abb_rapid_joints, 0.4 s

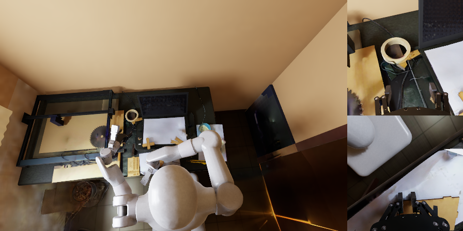R joints 75 -5 -111 -91 9 40 60, 210 125 13, -8 4 -100, 54 84 -1, 14. L joints 2 10 -24 -115 21 53 -59, 460 323 148, 78 -24 -58, -27 -96 4, 71. Camera 63 2 1268, 41 -2 -91, -7 -100 -1
T_ROB_R: MoveAbsJ [75.2,-4.8,-110.7,-91.0,8.5,39.5,60.1], vmax, fine, tool0;
T_ROB_R: g_MoveTo 14.5;
T_ROB_L: MoveAbsJ [1.8,9.9,-24.5,-114.8,21.2,52.9,-59.4], vmax, fine, tool0;
T_ROB_L: g_MoveTo 70.6;

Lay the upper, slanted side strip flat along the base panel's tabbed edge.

T_ROB_R: MoveAbsJ [76.8,-4.5,-112.0,-92.5,7.0,34.0,61.1], vmax, fine, tool0;
T_ROB_R: g_MoveTo 9.3;
